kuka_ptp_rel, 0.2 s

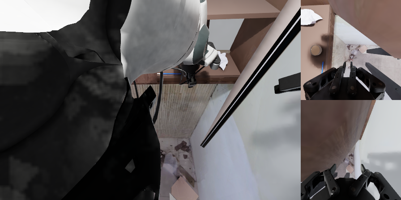R joints -5 -70 -16 -161 -10 119 -13, 311 -355 1769, 47 0 -88, 1 -100 1, 89. L joints -79 25 46 -110 -32 134 69, 521 -155 1567, 9 -18 -98, -99 -9 -7, 21. Camera 61 -20 2045, 60 7 -80, 7 -100 -4

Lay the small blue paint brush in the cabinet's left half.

R: GRIP(89.2)
L: PTP_REL {A1 0.68, A2 4.45, A3 1.23, A4 4.30, A5 3.66, A6 -2.25, A7 -1.80}
L: GRIP(20.2)
